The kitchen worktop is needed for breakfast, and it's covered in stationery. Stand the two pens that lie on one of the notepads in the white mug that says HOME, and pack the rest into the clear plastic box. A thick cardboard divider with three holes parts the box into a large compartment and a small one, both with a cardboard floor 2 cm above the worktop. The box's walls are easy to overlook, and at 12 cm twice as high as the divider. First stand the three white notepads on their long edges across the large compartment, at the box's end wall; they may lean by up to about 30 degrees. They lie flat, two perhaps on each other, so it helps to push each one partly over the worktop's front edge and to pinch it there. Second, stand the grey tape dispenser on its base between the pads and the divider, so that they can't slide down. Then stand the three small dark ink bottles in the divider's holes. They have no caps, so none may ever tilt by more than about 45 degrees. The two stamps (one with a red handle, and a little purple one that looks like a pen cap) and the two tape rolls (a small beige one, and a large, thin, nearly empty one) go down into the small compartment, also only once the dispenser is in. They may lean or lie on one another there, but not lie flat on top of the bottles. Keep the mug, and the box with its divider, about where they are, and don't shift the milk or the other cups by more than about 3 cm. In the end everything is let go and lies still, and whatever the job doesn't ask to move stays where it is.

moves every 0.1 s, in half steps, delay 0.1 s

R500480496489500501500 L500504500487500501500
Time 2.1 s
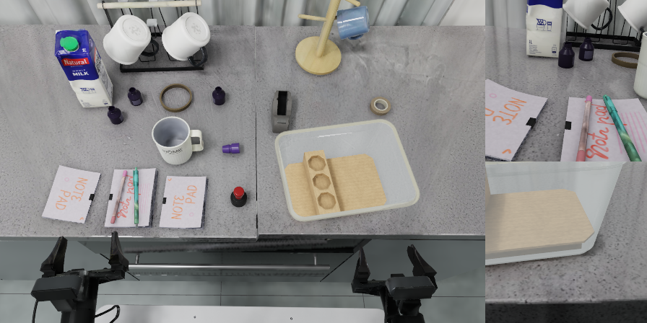C564 R576699297499526597600500501100 L425691301494509599600494507100

R499458489480502502500 L500508500473500501500
R495428491479498500500 L502500499467502502500
R489410497485494497500 L503480501467502502500
R489404501488492495500 L501470502470500500500
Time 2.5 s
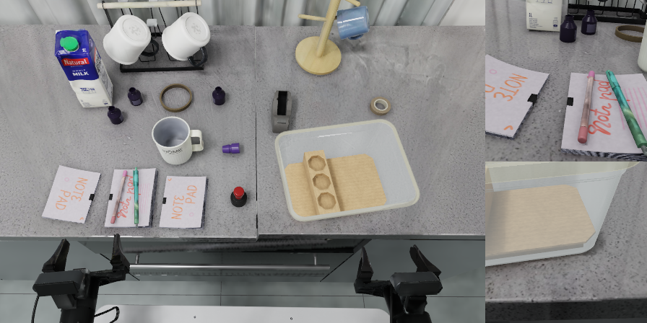C564 R576693295498535594600502502100 L425694300494522597600495507100

R490424503493494495500 L502472503477502499500
R483426510495486487495 L504470507476502495500
R477426515495478480495 L507466512474502494500
R470424517497476479500 L508462514473502492500
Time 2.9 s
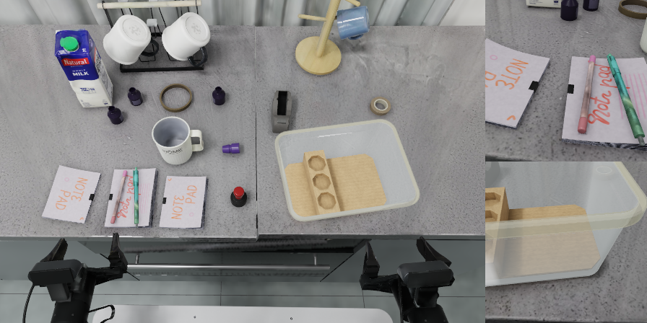C564 R573681296494539592600498507097 L425692300494537593600496508100

R461428520500468475495 L513458523469502490500
R455436523500464470495 L517458530464502488500
R447448525500460468493 L523460542460500486493
R445456524505460468495 L530462550456500483493
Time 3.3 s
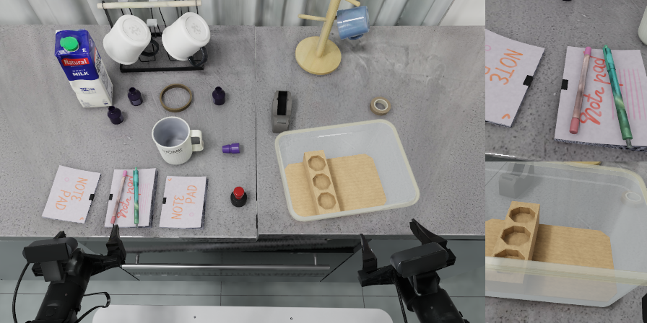C564 R568672299485542590597488522092 L426688302496551586599494508100

R444464522508460466493 L539470558455496481493
R443468521512460468495 L542478563455496486500
R445468520514462472493 L549490567458492487494
R445468517518464474495 L551498567460490490495
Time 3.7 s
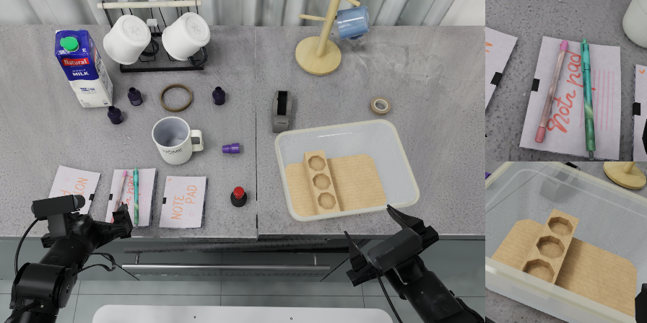C564 R557669302470546583584471546082 L433683312502572569598486512090

R457470513516470480500 L544500553468492493500
R457472508516472484495 L545506548471492498495
R456474507515472485495 L549512546472492500495
R453474506515472487500 L554514548473490501500
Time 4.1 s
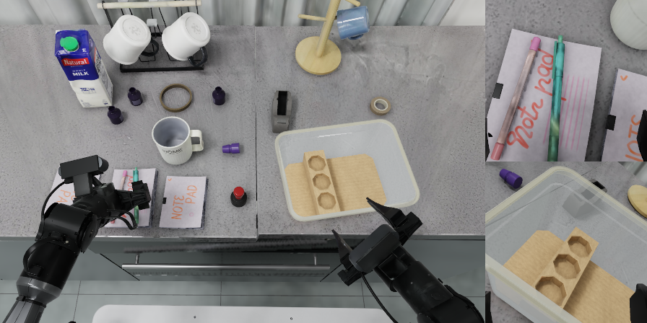C564 R550668304462547580570459558076 L442686323504584554597484518084

R450474505515472487495 L555520545474490503495
R449474503517472486495 L556522539475490505495
R451474502517472486500 L556524535474490507500
R450474501519472485495 L556526531478490510500
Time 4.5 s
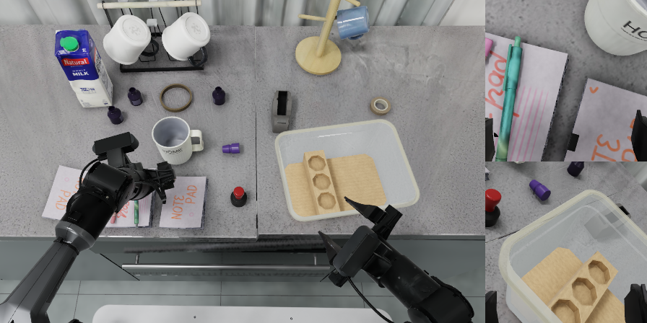C564 R543668304454547575559452566071 L451691331502590543596487523078

R452474500520472487495 L550524525481492511500
R456474499517476490500 L541518516485492511500
R468472500517482493500 L527506508488494511500
R467472498515482494500 L519500501491494509495
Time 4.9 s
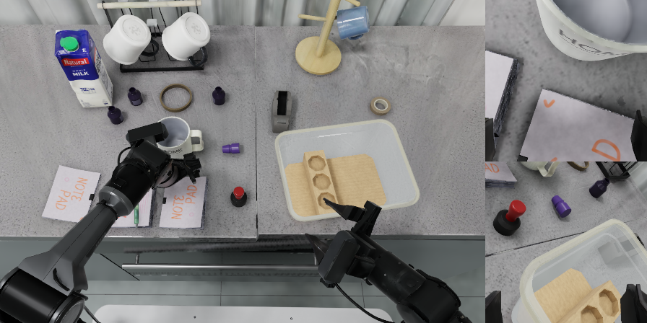C564 R535668303447548570542443571066 L463700338498595533596493527078

R466474496514482497500 L512494498493496508495
R468474495514482497500 L509490495493496508500
R472474495512486498500 L505486493496496509500
R475474496511488499500 L501482490496496509500
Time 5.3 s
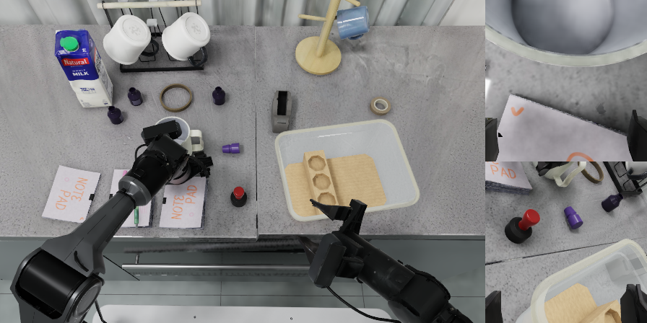C564 R530669303443549566532439573066 L467704341496596529596496527074

R483472498510492501500 L493478488498496508500
R487472501510492501494 L488472486497496506500
R486474499510492501494 L485468485498496505500
R480474497510490501500 L485468485499496507500
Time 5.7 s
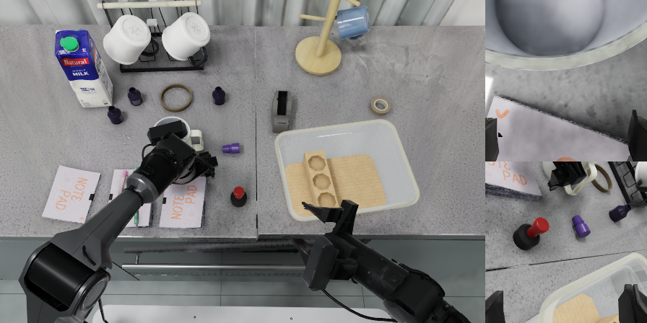C564 R527669302441550564527438574062 L469705341495596528596497527073

R482474496511492503500 L484468484498496505500
R487472498509494504500 L484468484498496505500
R493472499507496505500 L485472485498498505500
R497472502507498505500 L487478489
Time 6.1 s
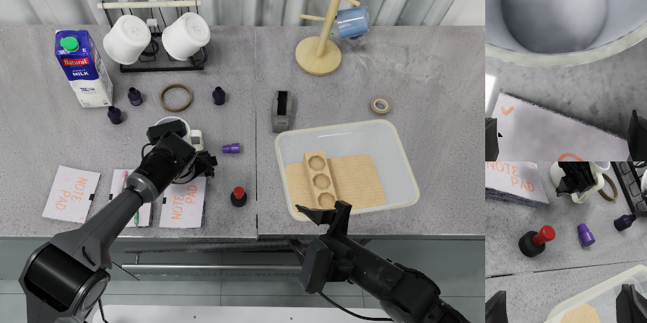C564 R525669301439550562523437574061 L468704341493596528596498528073

R497472502507500505500 L491486491
R499472503507500505500 L495494496
R499472503507500505500
R498476501507500505500
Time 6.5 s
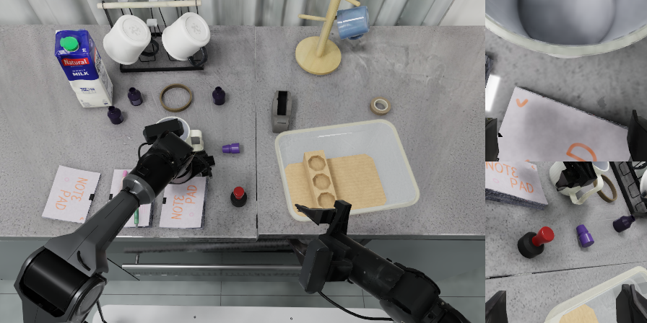C564 R525669301439549562523436573061 L467701340492596528596500529073

R499484498505500504500
R500490500
R502492499
R502494499
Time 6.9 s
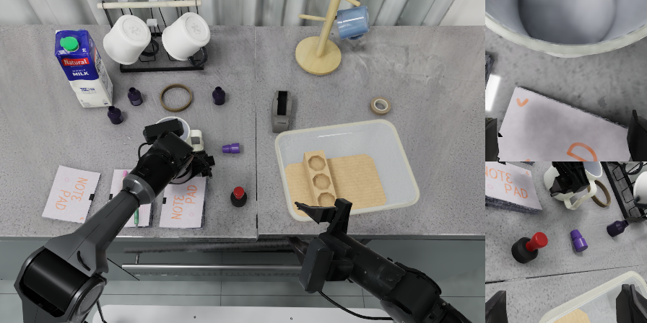C564 R524667302439548563524435572061 L467701340492596528596500529073

R502496499
hold
hold
hold
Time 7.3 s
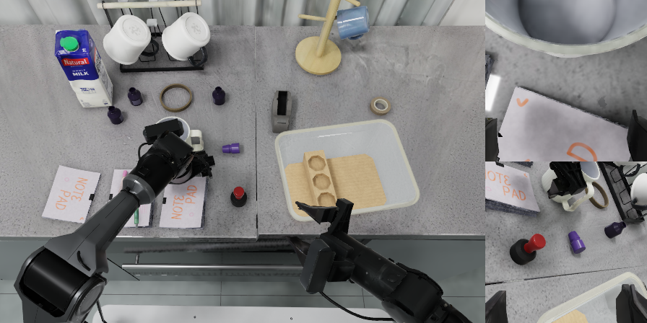C564 R525666302438547563524435572061 L467701340492596528596500529073

hold
R499502507513496495500 L494518517502500499500
R499502514526492490500 L488534532505502497500
R495508519540488485500 L483550535
R491516521544486480500 L476566527
R480524522544486480500 L479566512495500503500
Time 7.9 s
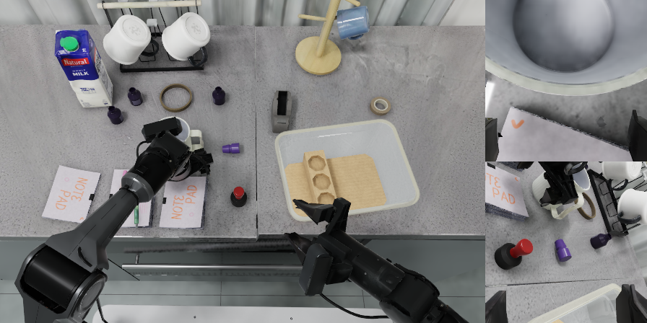C564 R523666303437540566519425563061 L466705343494595531596497528073

R469530522542482481500 L485560502493498504500
R455540518539478480500 L490542499
R448544513539474480500 L493526499
R442548503539470480500 L508518486500504500500
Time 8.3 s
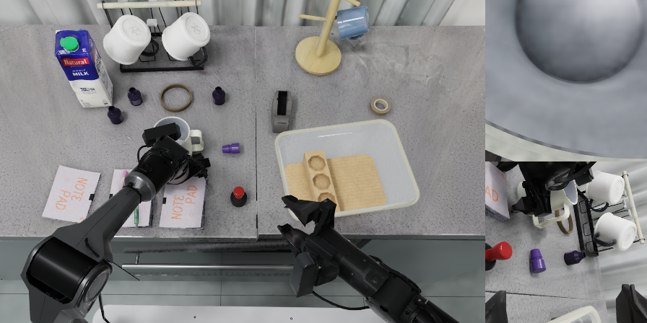C564 R519670307434530568506411545061 L464712344492596528596500528073

R435550495538466481500 L521514472499508498500
R432556485532462484500 L529512461500524500500
R431558479532460487500 L534512454500536500500
R453542481520472491500 L524512466499532498500
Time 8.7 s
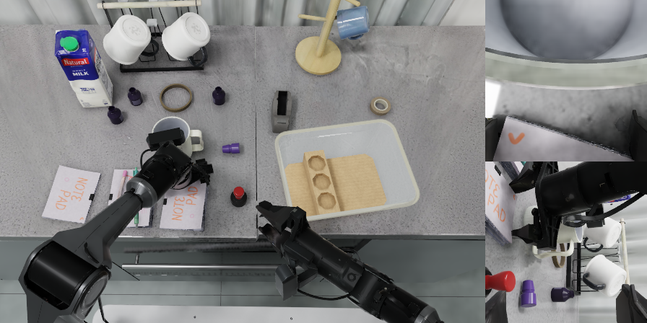C564 R508678306424524560490404526061 L466712341494595530598500521073

R454540475518472495500 L522512462497534499500
R450544473516470496500 L525512454496538500500
R460538477514476497500 L520514459496532500500
R456540474513472499500 L523516455496534500500
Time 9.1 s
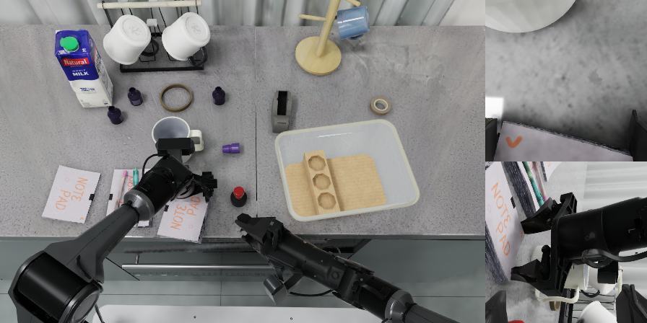C564 R501683303416522550484403516061 L469712336499595532600500503073

R452542472512470500500 L525514454496536500500
R459536475510474501500 L522514458496530500500
R457540476508474502500 L520516461495524498500
R453542481506474503500 L517514465496518497500
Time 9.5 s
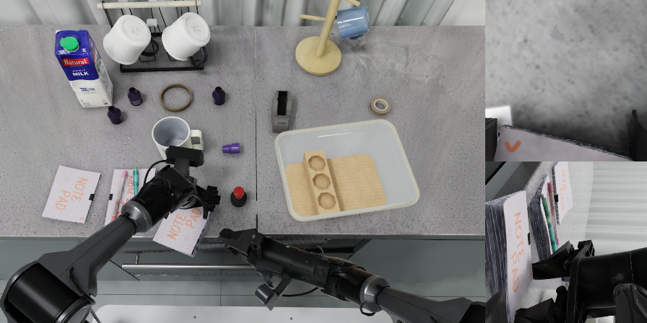C564 R492692298408520534481402507061 L473712330504595530598502483073

R455538486506478503500 L516514471496514497500
R460544490504480503500 L512514480496510497500
R462550494501484502500 L508514486495504496500
R475532496501490502500 L500494496493502499500
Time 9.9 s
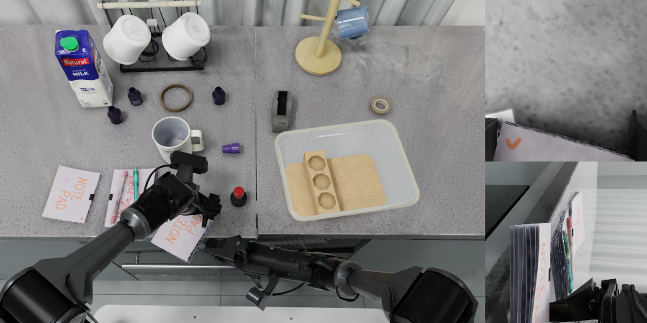C564 R484702296404521521480402505061 L474712327506595530597502475073

R488510500 L492474502489502501500
R498490501505500504500 L471458514489492501490
R501484502505500504500 L454450524490484499490
R501486502505500504500 L454460521492482498495
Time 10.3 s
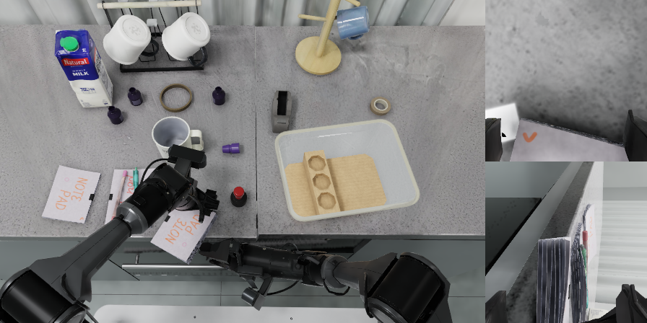C564 R482706295404521517479402505061 L472707328504596527597503475067

R501486502 L444474518489480497485
R501486502 L433488515489476497485
R501488502 L427496513488472495491
R501488502 L426496511488472495484
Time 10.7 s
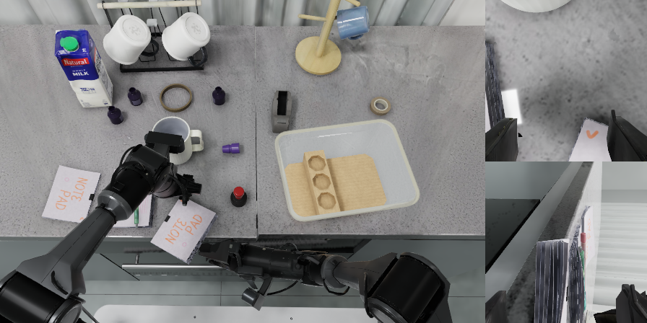C564 R482706295404521516479402504061 L463702331501597524599503485051

R501490502 L434496509490474494485
R501492502 L445496508493478495492
R500496500 L456498504493482495500
L471500502494486494500
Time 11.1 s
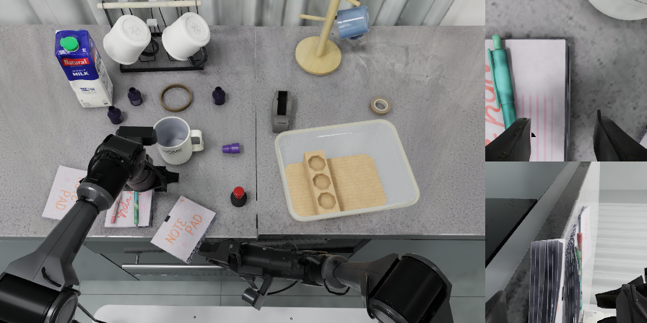C564 R482705295403520516480402503061 L449701333498598519600502500035

L478500501494488494491
L482502501494488494491
L483502503497490495495
L487504501497490495500
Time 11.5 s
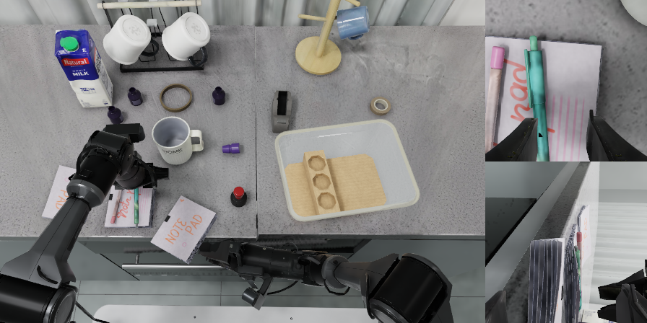C564 R482705295403520517480402503061 L445700334497598518600502506027

L487504501496492493500
L487504501496492493500
L487504501496492493500
L495504498497494495500
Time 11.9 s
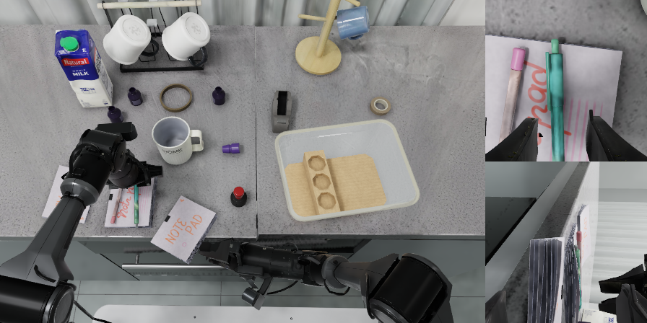C564 R482705295404520517480402503061 L441700334497598518600501510027

L502504499497496495500
L506504499497496495500
L506504499497496495500
L506504499497496495500
L505506497497498495500
L503506498
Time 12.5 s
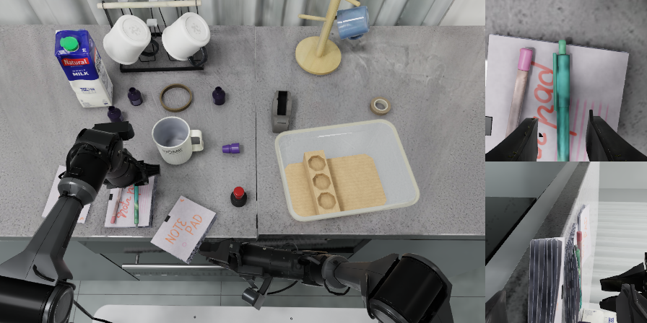C564 R482705295404520517480402503061 L441699334497598517599501511027

R500496500 L502504499
R500496500 L502504499
R499496498 L500504500
L500504500
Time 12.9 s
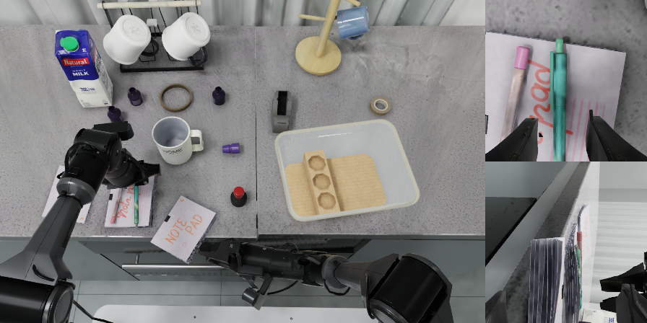C564 R482705295404520517480402503061 L441700334499599517599499512027

hold
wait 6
R479502507499492503500 L502518515
R458506515500482504500 L501536531498500501500
R439508518499482503500 L502546536
